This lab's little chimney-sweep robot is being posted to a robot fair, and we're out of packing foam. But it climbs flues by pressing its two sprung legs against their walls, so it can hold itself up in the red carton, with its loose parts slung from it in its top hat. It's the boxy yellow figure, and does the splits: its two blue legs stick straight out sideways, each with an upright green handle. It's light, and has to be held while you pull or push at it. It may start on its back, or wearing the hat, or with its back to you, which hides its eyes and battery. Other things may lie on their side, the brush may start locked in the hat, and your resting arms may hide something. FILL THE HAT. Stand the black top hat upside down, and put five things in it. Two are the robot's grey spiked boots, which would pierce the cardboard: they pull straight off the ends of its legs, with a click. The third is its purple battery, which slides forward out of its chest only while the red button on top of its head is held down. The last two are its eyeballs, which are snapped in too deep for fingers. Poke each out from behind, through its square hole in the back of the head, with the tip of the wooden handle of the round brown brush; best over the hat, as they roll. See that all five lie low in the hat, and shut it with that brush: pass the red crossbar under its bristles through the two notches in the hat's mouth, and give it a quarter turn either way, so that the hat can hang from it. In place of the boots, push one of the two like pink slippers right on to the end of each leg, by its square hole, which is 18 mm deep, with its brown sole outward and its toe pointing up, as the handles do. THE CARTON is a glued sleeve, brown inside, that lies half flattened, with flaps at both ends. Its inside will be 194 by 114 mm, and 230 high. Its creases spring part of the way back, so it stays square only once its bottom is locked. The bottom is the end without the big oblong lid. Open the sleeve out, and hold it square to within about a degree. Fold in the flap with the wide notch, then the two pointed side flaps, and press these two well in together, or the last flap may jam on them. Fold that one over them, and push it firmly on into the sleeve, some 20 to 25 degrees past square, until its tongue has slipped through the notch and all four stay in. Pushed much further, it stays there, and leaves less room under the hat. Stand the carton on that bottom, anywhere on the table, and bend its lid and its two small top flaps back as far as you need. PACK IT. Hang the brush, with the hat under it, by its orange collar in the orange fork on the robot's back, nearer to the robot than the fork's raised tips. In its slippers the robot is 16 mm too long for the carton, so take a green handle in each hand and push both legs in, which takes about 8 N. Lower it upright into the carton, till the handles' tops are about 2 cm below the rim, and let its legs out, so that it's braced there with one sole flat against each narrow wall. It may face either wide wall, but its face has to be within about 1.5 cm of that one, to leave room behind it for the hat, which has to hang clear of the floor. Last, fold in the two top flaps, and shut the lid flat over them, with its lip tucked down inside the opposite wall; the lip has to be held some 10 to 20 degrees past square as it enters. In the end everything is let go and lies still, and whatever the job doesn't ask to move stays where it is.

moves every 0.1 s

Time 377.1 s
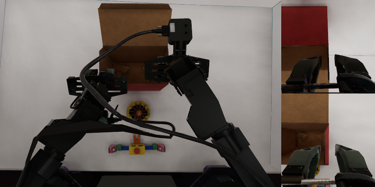C586 R521644280500594535400501499028 L474657278497586551600503500029

R502512497 L500477506504499498500
R502512497 L499477506504499498500
R502511496 L500479506504500498500
R502507497 L501481506504500497500
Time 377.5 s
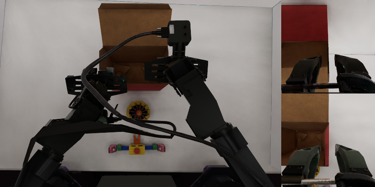C586 R521646280500594535400501499028 L474655278497586551600503500030

R502507497 L500483506504499497500
R502505497 L499484505504499498500
R502506497 L499484506504499498500
R502506496 L500485505504500498500
R502505497 L500485505504500498500
R502505497 L500485505504499498500
R502505497 L499485505504499498500
R501505497 L499485505503499498500
R502505496 L500485505504500497500
R502504497 L500486505504500498500
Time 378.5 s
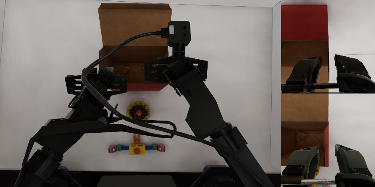C586 R521647280500594535400501499028 L474655279498586551600502501030

R501504498 L499485505504499498500
R501502498 L499487504503499498500
R501503498 L499486504503499498500
R501503498 L500486505504499498500
R501503498 L500486505504500498500
R502503498 L500486504504500498500
R502502499 L500486504504499498500
R501502499 L500486505503499498500
L500487504503500498500
R500502498 L500486504503499498500
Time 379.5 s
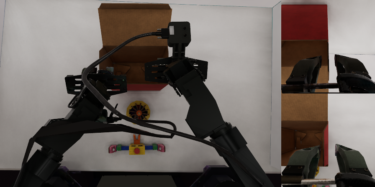C586 R522647280501594534400501499028 L474654279497586551600503501030

R500502498 L500487504503499498500
L500486505504500498500
R501502499 L500486505504500497500
R501502499 L500487505504499498500
R501502499 L499487504503499498500
